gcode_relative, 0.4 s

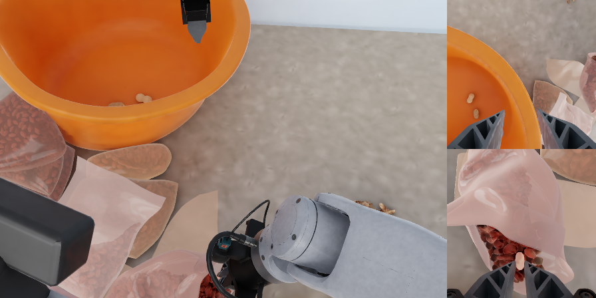R 253 -51 73, -7 47 -88, 97 23 4, 6. L 470 90 353, 0 0 -100, -87 -49 0, 28. Camera 1 -166 856, 51 23 -83, 41 -91 0

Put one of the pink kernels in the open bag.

T1 G91 G1 X-0.2 Y6.9 Z-15.3 A0.1 B-0.1 C0.9 S0.0
T2 G91 G1 X0.0 Y0.0 Z0.0 A0.0 B0.0 C0.0 S29.0
